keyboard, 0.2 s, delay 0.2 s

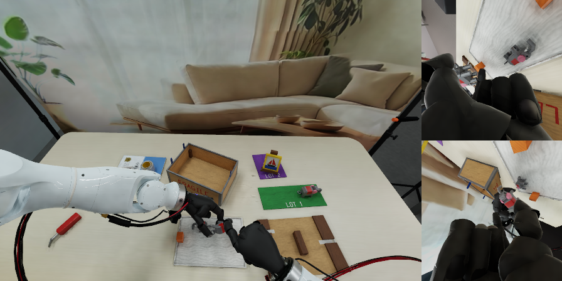R 63 570 214, -59 69 42, 29 66 -69, 42, tips -13 -127 196, -11 -177 194, -20 -127 109, -5 -129 101, 11 -125 93. L 0 623 237, 50 43 -75, 44 62 65, 46, tips -33 101 193, -30 159 187, -33 122 110, -15 126 104, -3 128 97. Camera 704, -1 70 72, 100 1 0

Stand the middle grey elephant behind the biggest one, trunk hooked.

R> a1 z3 L> x9
